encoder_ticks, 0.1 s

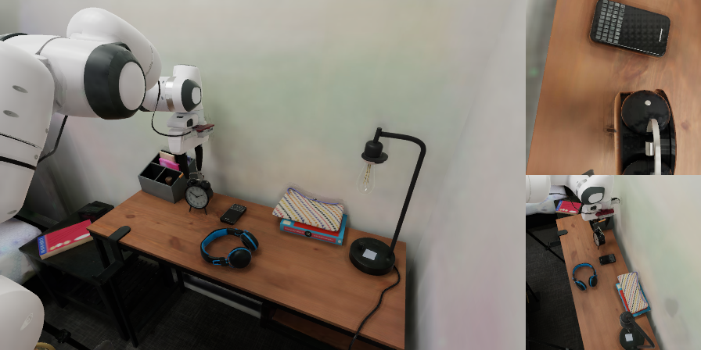R joints 9 42 6 -78 -5 111 145, 674 155 153, -16 -4 -99, -98 -11 16, 76. Camera -27 -389 643, 80 32 -51, 37 -93 -1
2145,2520,2116,1165,1986,3309,3702,76

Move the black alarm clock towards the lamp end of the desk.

2121,2529,2117,1109,1991,3388,3669,75
